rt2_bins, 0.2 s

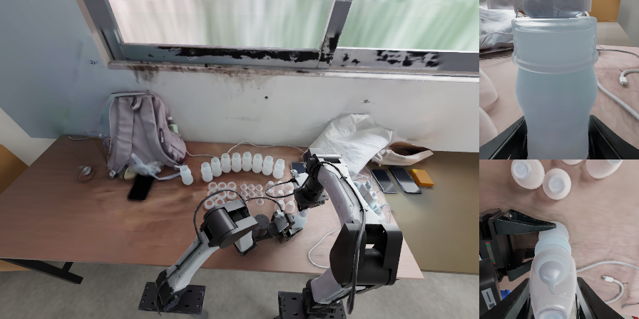R 285 -218 150, 1 0 -100, 34 -94 0, 38. L 273 -211 35, 34 -94 -8, -94 -34 0, 49. Camera -87 -3 799, 67 4 -74, 6 -100 0

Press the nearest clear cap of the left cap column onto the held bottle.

0 128 128 128 127 128 128 169 128 128 128 128 128 128 237
